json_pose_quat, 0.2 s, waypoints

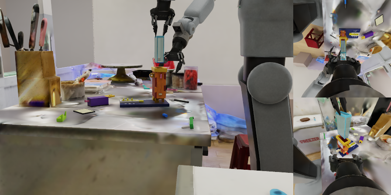R 375 -130 130, 24 66 -71, 94 -34 0, 80. L 399 -22 289, 18 -62 -76, 96 28 0, 28. Camera 256 1110 236, 17 -97 -18, -99 -17 0
{"right": {"position": [0.375, -0.130, 0.130], "rotation": [0.219, -0.759, -0.530, -0.310], "gripper": 0.080}, "left": {"position": [0.399, -0.022, 0.289], "rotation": [0.277, 0.564, 0.750, -0.208], "gripper": 0.028}}

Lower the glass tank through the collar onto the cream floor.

{"right": {"rotation": [0.218, -0.759, -0.530, -0.310], "gripper": 0.081}, "left": {"position": [0.400, -0.022, 0.282], "rotation": [0.277, 0.564, 0.750, -0.207], "gripper": 0.000}}
